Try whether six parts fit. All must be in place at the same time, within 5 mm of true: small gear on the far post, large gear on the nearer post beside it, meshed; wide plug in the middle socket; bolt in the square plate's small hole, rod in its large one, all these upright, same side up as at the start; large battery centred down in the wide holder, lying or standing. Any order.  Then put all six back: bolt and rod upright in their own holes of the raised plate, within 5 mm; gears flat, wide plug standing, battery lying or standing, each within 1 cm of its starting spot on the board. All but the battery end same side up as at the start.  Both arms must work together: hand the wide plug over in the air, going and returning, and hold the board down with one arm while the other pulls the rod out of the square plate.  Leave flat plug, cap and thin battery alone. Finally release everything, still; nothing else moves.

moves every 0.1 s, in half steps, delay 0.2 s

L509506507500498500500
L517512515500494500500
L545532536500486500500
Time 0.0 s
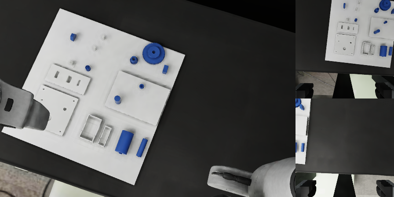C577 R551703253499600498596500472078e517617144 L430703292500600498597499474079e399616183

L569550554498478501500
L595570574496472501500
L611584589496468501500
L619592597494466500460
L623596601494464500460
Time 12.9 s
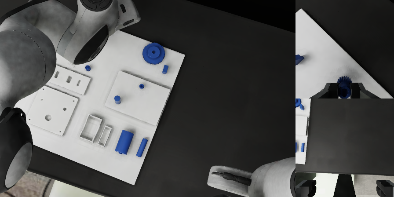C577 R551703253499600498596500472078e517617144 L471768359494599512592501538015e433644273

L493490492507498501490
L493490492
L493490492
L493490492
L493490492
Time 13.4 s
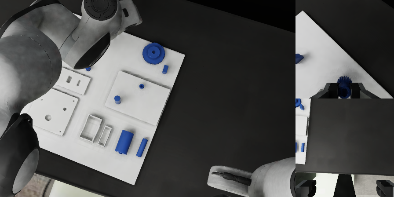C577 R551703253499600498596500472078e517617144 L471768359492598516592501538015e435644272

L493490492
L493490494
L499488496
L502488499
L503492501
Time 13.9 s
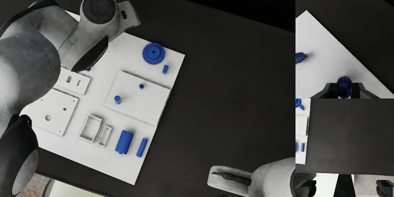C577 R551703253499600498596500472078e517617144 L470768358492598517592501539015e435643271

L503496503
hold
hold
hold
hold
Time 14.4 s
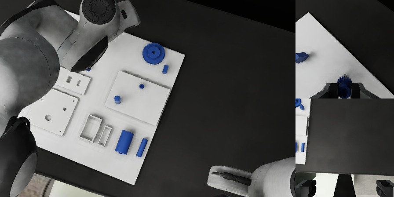C577 R551703253499600498596500472078e517617144 L470767357492598518592501539015e435642270

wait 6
L501504502
L501506502
L499510503
L499512503
L500510506
L501508508
L501506513
L500504517
L500506517
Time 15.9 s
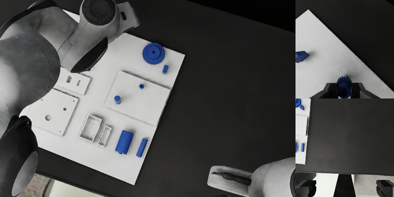C577 R551703253499600498596500472078e517617144 L469768357491598517592501539015e435642271

L500508515
L500510511
L499512509
L499512507497500497490
L499512507494500496490
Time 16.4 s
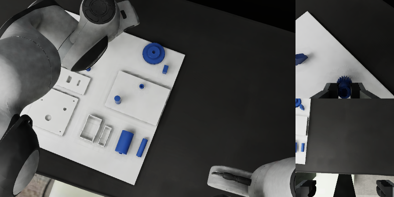C577 R551703253499600498596500472078e517617144 L470768358491598518592501539015e435643271

L498512505490500496490
L500512504487500494490
L499510503484502493490
L499508503484502492490
L499508503484502492490
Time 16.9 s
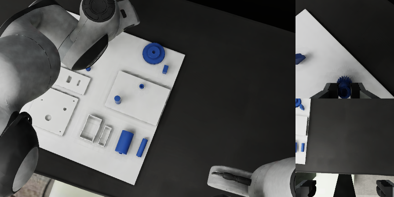C577 R551703253499600498596500472078e517617144 L470770359492599515592501540015e434644272

L499508503482502492490
L499510503481502490490
L499510503481502490490
L499510503481502490490
L498510501484502492490
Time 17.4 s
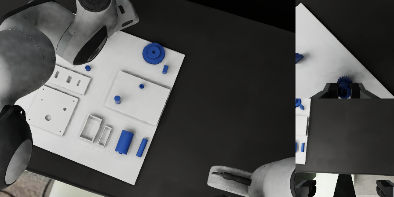C577 R551703253499600498596500472078e517617144 L470771359496600508592501540015e432645275

L500508500486504493490
L500506500490504496490
L500504500491504495490
L500502500492502497490
L500502500494502496490
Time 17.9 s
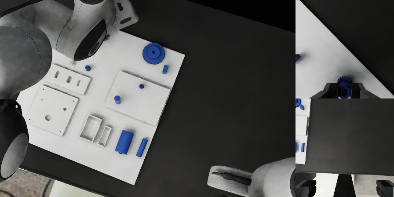C577 R551703253499600498596500472078e517617144 L469772359497600504592501540015e430647276

L500500500494502496490
L500506500
L500510500
L500508500500500500518
L500506500500500500518
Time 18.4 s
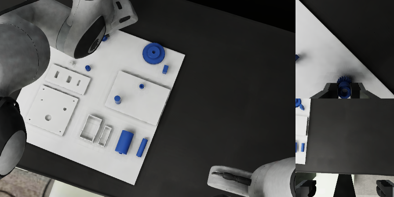C577 R551703253499600498596500472078e517617144 L469772359499600501592501539015e429647277

L500504500500500500516
hold
L505498502
L507496501
L507496501
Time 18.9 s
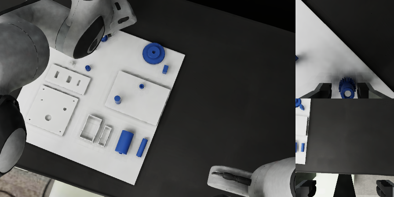C577 R551703253499600498596500472078e517617144 L469773359499600500592501539032e429648278

L504498500
L502486499
L502476499
L519456493501504502520
L534440484501508502520
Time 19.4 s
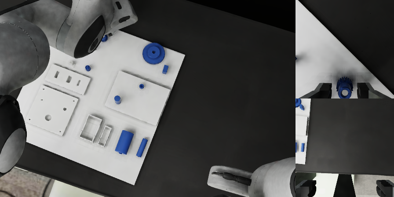C577 R551703253499600498596500472078e517617144 L469773359500600500592500539032e429648277

L572444469501518502510
L603456456501528502500
L622470449501534502500
L630482448500536504500
L621488453501536504500
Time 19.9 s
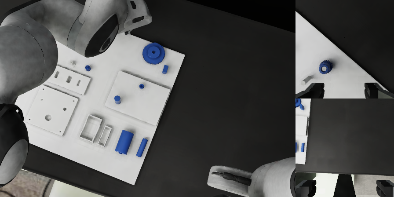C577 R551703253499600498596500472078e517617144 L484765355501600500596499528051e433645274

L612492463502534506500
L572516482501524504500
L537538496501516504500
L507544508501508504500
L494542513503504503500
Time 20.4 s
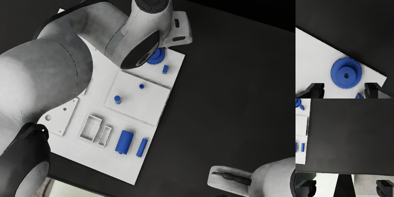C577 R551703253499600498596500472078e517617144 L505764346501600499599499511051e440647272

L493526514503502503500
L495512515505502502500
L495504515507502501500
L494502513507502501500
L494502511505504502500
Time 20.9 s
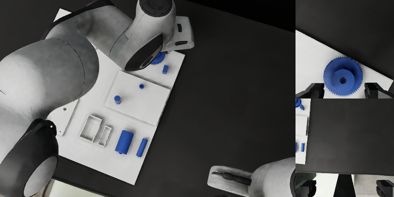C577 R551703253499600498596500472078e517617144 L505769346500600498599500510051e442650273

L494504511505502502500
L495504509505502502500
L497504508
L499502503
hold
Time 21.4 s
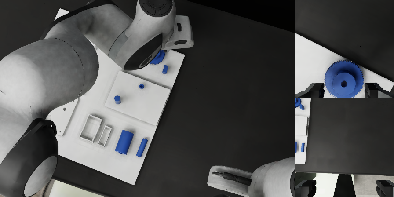C577 R551703253499600498596500472078e517617144 L504769347499600500600501508051e442651273

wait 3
L501510497
L502520495
L502524495
L500524496
L499516498
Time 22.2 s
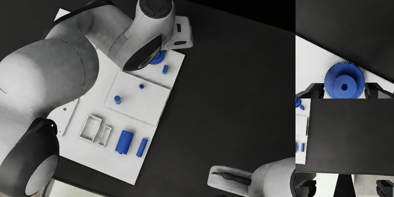C577 R551703253499600498596500472078e517617144 L505771347499600500600501508051e442651274

L500508500
hold
hold
hold
hold
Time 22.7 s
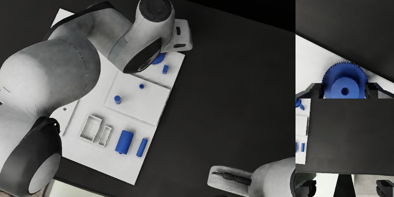C577 R551703253499600498596500472078e517617144 L504773347499600500600501508051e443653274

hold
hold
hold
L500500500500500500470
L500500500500500500470
L500500500500500500485
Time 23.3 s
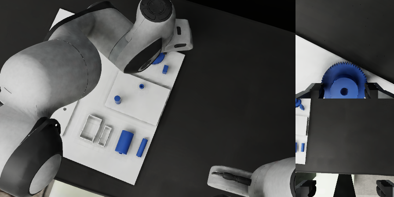C577 R551703253499600498596500472078e517617144 L505773347499600501600501509037e443653274

L500500500500500500489
L500500500500500500490
L500500500500500500490
L500488500
L500474500
L483450500502500499490
L463426500504500500490
L415430498510500503490
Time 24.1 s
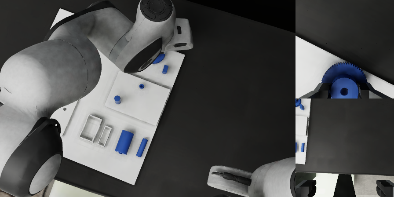C577 R551703253499600498596500472078e517617144 L505772348500600501600500509033e442651273

L370442492514500503490
L335460487516502502490
L322472481516502502490
L324474476515504500490
L335474472515506500490
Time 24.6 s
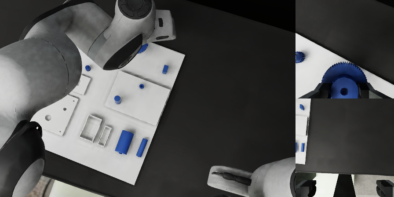C577 R551703253499600498596500472078e517617144 L486764353498599512599501511033e436643270

L380490469511506500490
L418506468506506500490
L459514469504506499490
L482516473502506499490
L491512478
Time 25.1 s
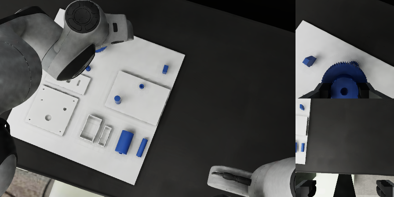C577 R551703253499600498596500472078e517617144 L465765352497598520599501511033e430637268

L493512483
L495508487
L493506488
L494504490
L494502490
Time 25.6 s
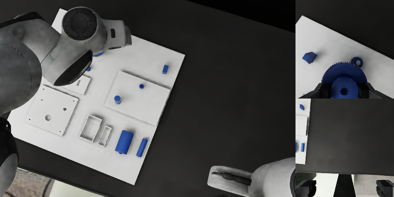C577 R551703253499600498596500472078e517617144 L465766351497598520600501509033e430637268

L494502490
L494502490
L494502490
L494500491
L496498495
L499496496
L499494498
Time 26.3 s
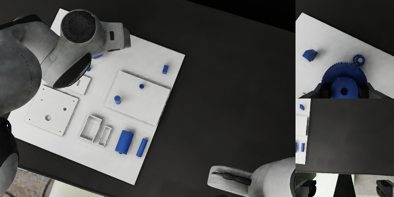C577 R551703253499600498596500472078e517617144 L464767349498598520600501509033e430637268

L499494498
L499494498
L497494499
L497496499
hold
